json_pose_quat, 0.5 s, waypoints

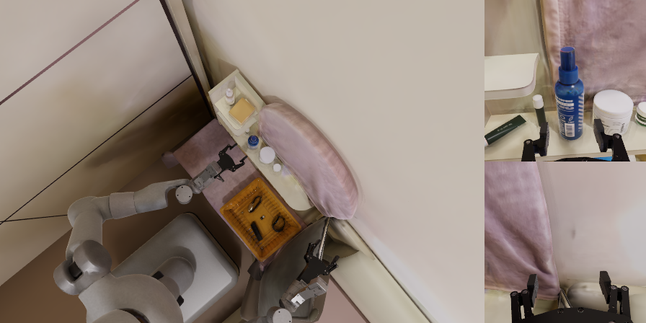R 565 -220 327, 95 16 -26, 16 -99 -2, 71. L 566 225 175, 98 -1 -18, -1 -100 0, 52. Camera 463 77 1577, 7 8 -99, 77 -64 0
{"right": {"position": [0.565, -0.220, 0.327], "rotation": [0.057, -0.790, -0.055, -0.607], "gripper": 0.071}, "left": {"position": [0.566, 0.225, 0.175], "rotation": [0.002, 0.767, -0.003, 0.641], "gripper": 0.052}}

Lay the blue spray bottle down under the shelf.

{"left": {"position": [0.632, 0.224, 0.173], "rotation": [0.002, 0.767, -0.003, 0.642], "gripper": 0.014}}
